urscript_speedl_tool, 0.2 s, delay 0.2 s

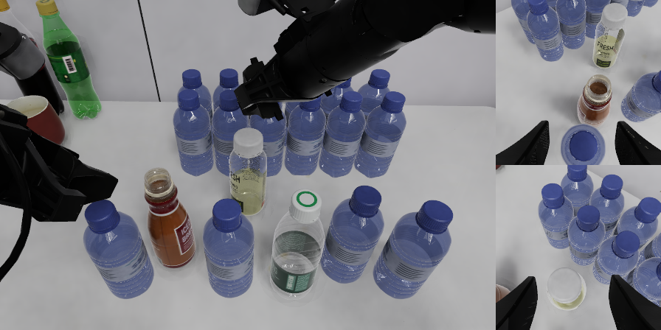R 23 220 348, -41 72 56, 80 0 60, 53. L -155 229 225, 38 74 55, 82 0 -57, 52. Camera 440, 0 70 72, 100 -1 0

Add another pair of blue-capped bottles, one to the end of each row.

speedl(in_tool([-0.100, 0.038, -0.101, -0.06, 0.03, 0.09]), a=5) # right
rq_move(119) # right
speedl(in_tool([-0.013, 0.000, -0.010, 0.00, 0.00, 0.00]), a=5) # left
rq_move(118) # left
